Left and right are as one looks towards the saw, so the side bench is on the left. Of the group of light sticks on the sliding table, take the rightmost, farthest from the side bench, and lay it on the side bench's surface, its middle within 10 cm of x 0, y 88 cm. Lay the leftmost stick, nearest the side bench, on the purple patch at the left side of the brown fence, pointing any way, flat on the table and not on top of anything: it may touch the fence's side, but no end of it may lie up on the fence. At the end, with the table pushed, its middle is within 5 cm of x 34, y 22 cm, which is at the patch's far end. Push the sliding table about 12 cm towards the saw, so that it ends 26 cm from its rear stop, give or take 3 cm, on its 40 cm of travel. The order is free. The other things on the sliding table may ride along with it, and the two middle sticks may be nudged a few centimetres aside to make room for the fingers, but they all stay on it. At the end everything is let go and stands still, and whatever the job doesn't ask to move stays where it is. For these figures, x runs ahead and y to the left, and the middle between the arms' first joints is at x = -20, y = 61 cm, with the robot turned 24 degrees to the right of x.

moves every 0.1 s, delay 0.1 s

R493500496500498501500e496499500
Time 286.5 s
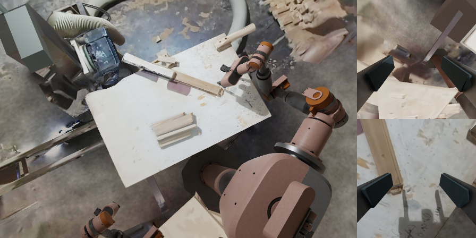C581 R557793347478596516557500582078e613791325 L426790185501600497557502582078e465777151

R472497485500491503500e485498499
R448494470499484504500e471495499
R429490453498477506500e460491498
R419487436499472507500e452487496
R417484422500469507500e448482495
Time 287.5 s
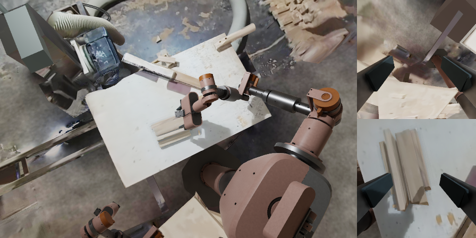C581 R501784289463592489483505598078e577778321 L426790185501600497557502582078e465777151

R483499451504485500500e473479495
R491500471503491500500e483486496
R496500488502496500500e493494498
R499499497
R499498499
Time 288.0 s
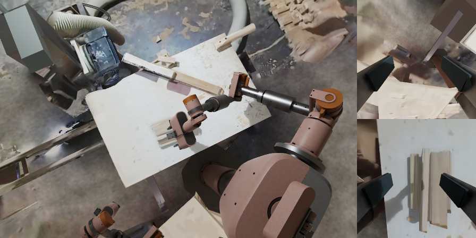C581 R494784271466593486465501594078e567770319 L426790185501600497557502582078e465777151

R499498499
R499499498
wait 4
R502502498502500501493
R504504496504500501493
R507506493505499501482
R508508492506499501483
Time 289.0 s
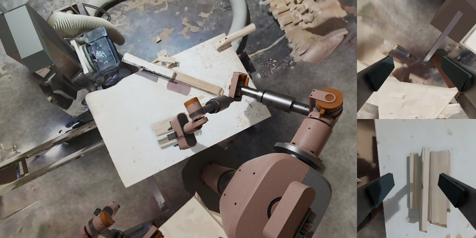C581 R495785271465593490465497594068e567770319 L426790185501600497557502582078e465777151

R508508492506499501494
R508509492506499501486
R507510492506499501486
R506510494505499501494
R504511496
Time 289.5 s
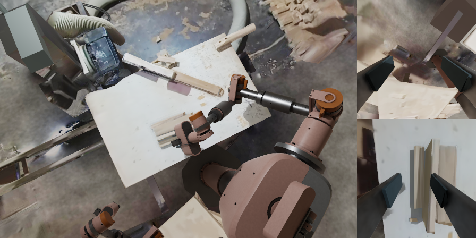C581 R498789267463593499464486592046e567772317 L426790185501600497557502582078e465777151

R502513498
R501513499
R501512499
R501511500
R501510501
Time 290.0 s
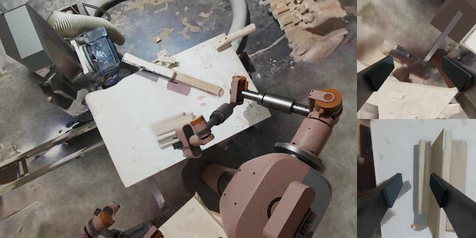C581 R499795265463593500463485592045e569774316 L426790185501600497557502582078e465777151

R500509501
R498505504
R497502507
R496501510
R496500510
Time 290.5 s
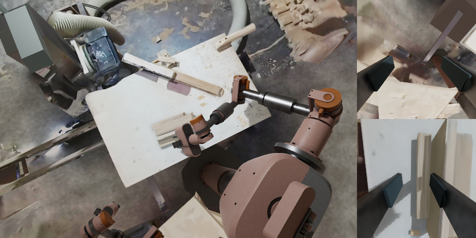C581 R499798268463593501463485592045e571775318 L426790185501600497557502582078e465777151

R496500511
R496500511
R498505505498501499500
R500510501495501498500
R501511498491500496500
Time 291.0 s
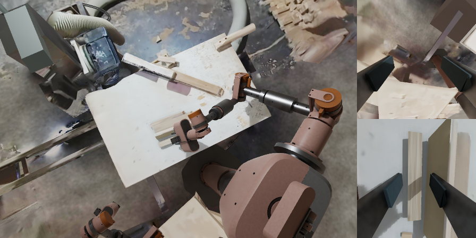C581 R497799271463593498463487592044e573775320 L426790185501600497557502582078e465777151

R502511496488500495500
R501508498492501497500
R501506500
R501503500500500500460
R501501499500500500460e499498504
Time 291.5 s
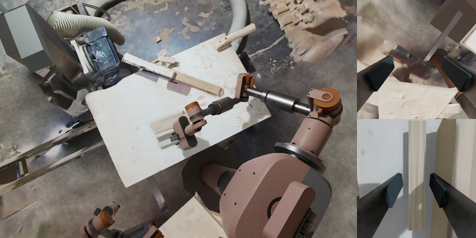C581 R497803271467594488463499593035e577778321 L426790185501600497557502582078e465777151

R500501499500500500476e499497504
R500501500500499500476
R500500500500499500476
R500490500
R500480500
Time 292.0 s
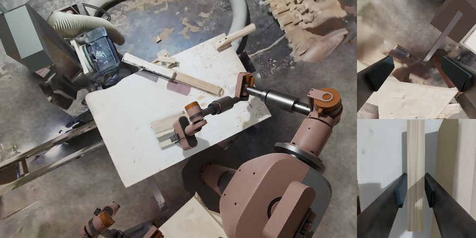C581 R498803271468594488463500593025e576777322 L426790185501600497557502582078e465777151

R500466500
R499455500
R496461505
R494471511
R496486508
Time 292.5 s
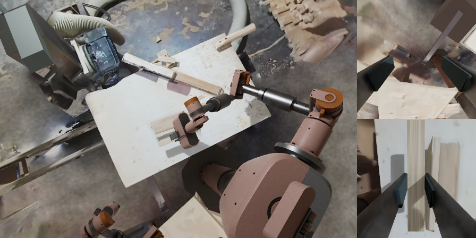C581 R497786272468594488463500593025e568770322 L426790185501600497557502582078e465777151

R498495502
hold
hold
R493500517500506500490e503501503
R478501561499521501490e511505510
R472506612498537501490e521510517
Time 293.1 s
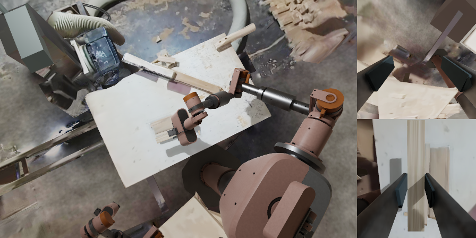C581 R494783279466594490470500595025e568769324 L426790185501600497557502582078e465777151

R484514644499544500490e526511520
R503519641500541498490e526510519
R513515596500528498490e518506514
R508507540499512499490e508502506
R502501508
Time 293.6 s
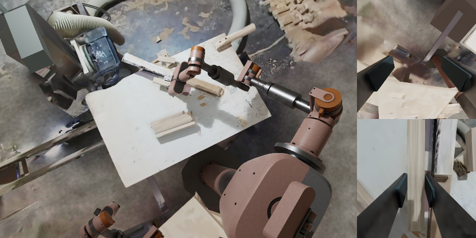C581 R492790337468594511531499595025e578773332 L426790185501600497557502582078e465777151

hold
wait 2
R499506500
R499512500
R500515500
R500515500
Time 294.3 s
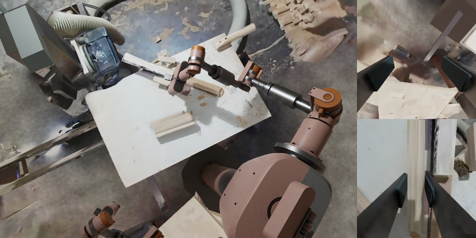C581 R491793338467594510532500595025e579774331 L426790185501600497557502582078e465777151

R500515500
R500515500
R500515500
R501515500
R501510500
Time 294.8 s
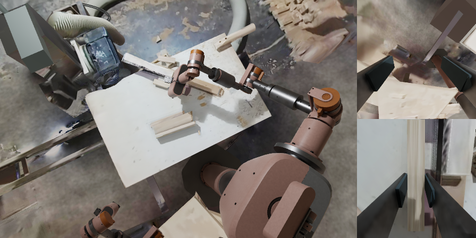C581 R491800337467594510531501595025e582777330 L426790185501600497557502582078e465777151

R500507500
R500506500
R500504500501499500514
R500502500501499500514
R500500500500500500508
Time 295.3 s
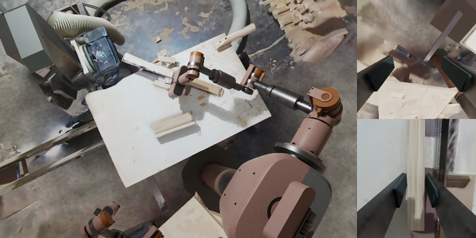C581 R491803337467594510530500595035e584778329 L426790185501600497557502582078e465777151

hold
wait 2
R500490499
R500480499
R499464500500497500507
R499453501500494500507
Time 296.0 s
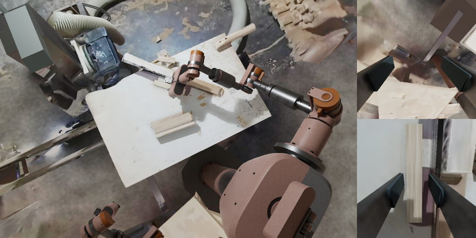C581 R492799338469594510530499595042e582776331 L426790185501600497557502582078e465777151

R510451510500489500534
R523454518500485499532
R530458525499485497513
R533461528499485496500
R519477517500492498500e500488513
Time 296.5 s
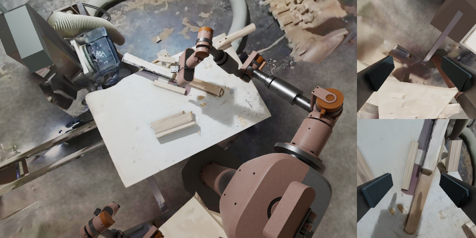C581 R501776344470595502505500600078e578766341 L426790185501600497557502582078e465777151

R505492507e498498501
hold
hold
hold
R503502503e503501501
R510507512500498499500e510503506
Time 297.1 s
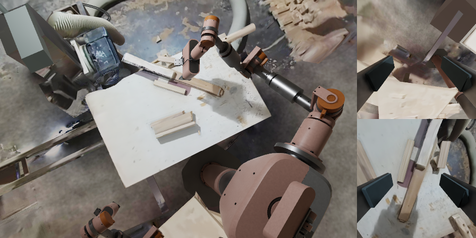C581 R505771348471596501501500600078e580763345 L426790185501600497557502582078e465777151

R519513524500495497500e519504512
R529518536500494496500e529504518
R539521544499493496500e538505522
R548522549499491496500e545504524
R555522553499491496500e551502524
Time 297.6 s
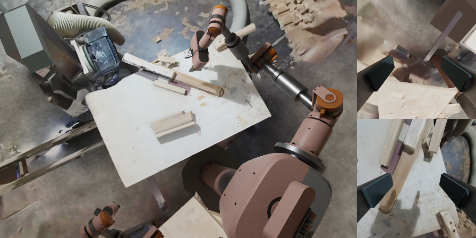C581 R518779363477597497488500599078e592765352 L426790185501600497557502582078e465777151

R561520554500490496500e555500523
R565517553500490497500e557497521
R568512551500491497500e559493519
R568507546500491498500e557490516
R563503540501492499500e552489512
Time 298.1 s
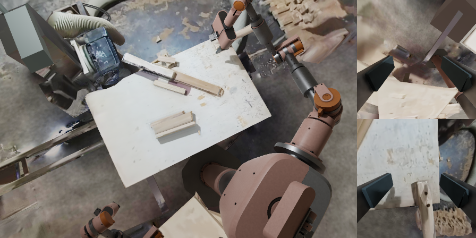C581 R550788389483598492466501594078e620763363 L426790185501600497557502582078e465777151

R556500534501493499500e546488509
R548497527501494499500e538488507
R536496519501496500500e528490504
R520497511501498500500e516494502
R508499505e506497501
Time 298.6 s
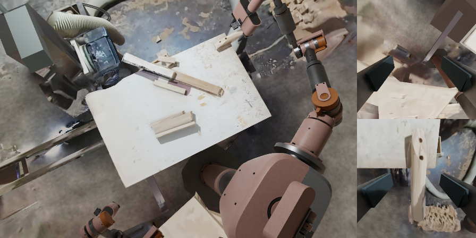C581 R575787403485599492455500589078e639758367 L426790185501600497557502582078e465777151

hold
hold
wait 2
R500506501500500500495
R499512501500500500495
R500514501499500500495
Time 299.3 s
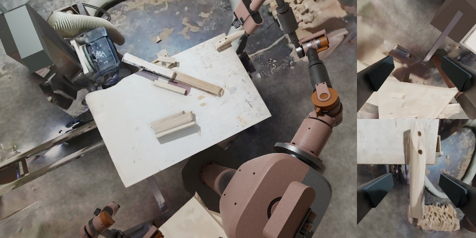C581 R576788404485599493455499589075e641758367 L426790185501600497557502582078e465777151

R500514501
R500514501
R500509501
R500509500500500500495
R500513500500500500495
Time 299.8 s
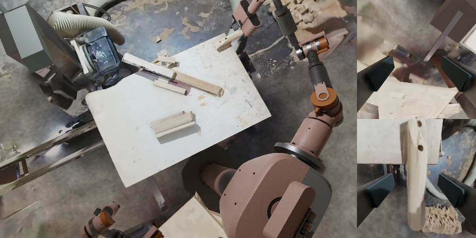C581 R576794405484598492455500589071e643760365 L426790185501600497557502582078e465777151

R500515499500500500490
R500515500500500500490
R501512500500500500493
R501508500
R500504500500500500490
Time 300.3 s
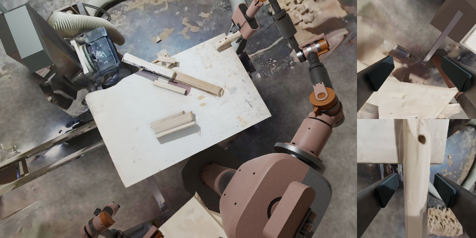C581 R576801405484598492455500589058e644762363 L426790185501600497557502582078e465777151

R500501500500500500495
R500500500500500500490
R500500500500500500495
R500500500500500500490
R500501500500500500495
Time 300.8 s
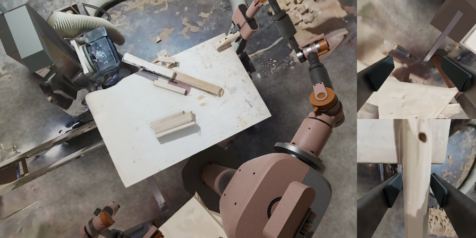C581 R575801405484598492455500589043e644762363 L426790185501600497557502582078e465777151

R500501500500500499490
R500500500500500500495
R500500500500500500490
R500500500500500500495
R500500500500500500495
